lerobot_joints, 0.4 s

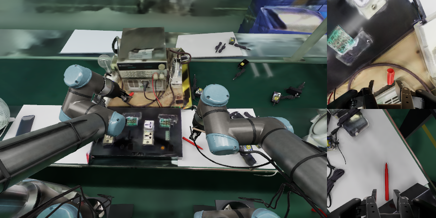R joints 94 -101 135 -125 -90 -52, 340 -148 102, 1 0 -100, -83 56 -1, 37. L joints 67 -87 129 -162 -95 17, 530 196 143, 42 -28 -87, 64 76 7, 46. Camera 73 -3 755, 53 1 -85, 2 -100 0
{"right_j1.pos": 93.7, "right_j2.pos": -100.6, "right_j3.pos": 134.6, "right_j4.pos": -124.5, "right_j5.pos": -90.0, "right_j6.pos": -52.1, "right_grip.pos": 42, "left_j1.pos": 67.1, "left_j2.pos": -86.8, "left_j3.pos": 129.5, "left_j4.pos": -162.4, "left_j5.pos": -95.3, "left_j6.pos": 16.8, "left_grip.pos": 53}

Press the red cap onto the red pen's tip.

{"right_j1.pos": 94.4, "right_j2.pos": -96.9, "right_j3.pos": 136.9, "right_j4.pos": -130.0, "right_j5.pos": -90.3, "right_j6.pos": -52.0, "right_grip.pos": 42, "left_j1.pos": 66.9, "left_j2.pos": -85.0, "left_j3.pos": 129.4, "left_j4.pos": -164.1, "left_j5.pos": -95.4, "left_j6.pos": 17.0, "left_grip.pos": 52}
